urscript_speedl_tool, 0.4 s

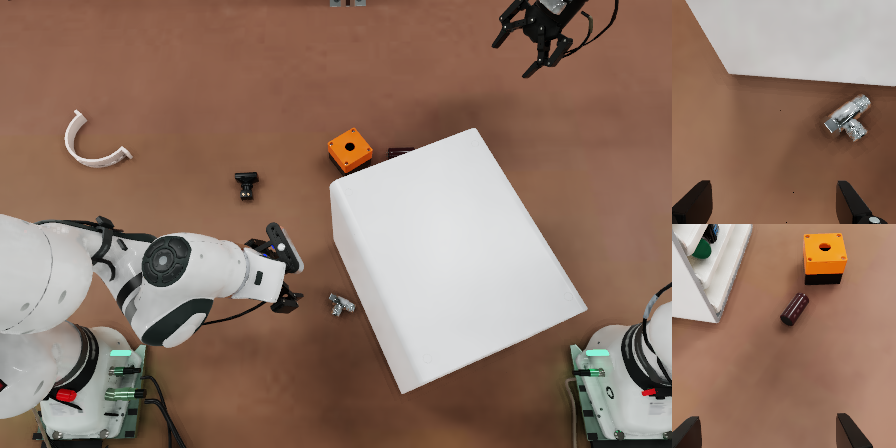R 339 812 689, -48 82 -32, -55 0 83, 89. L -113 920 263, 36 91 18, 46 -1 -89, 83. Camera 1019, -2 93 38, 100 2 0

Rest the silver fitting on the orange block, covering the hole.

speedl(in_tool([0.000, 0.000, 0.000, 0.00, 0.00, 0.00]), a=5) # right
rq_move(0) # right
speedl(in_tool([0.007, 0.069, 0.009, -0.02, 0.05, 0.06]), a=5) # left
rq_move(18) # left
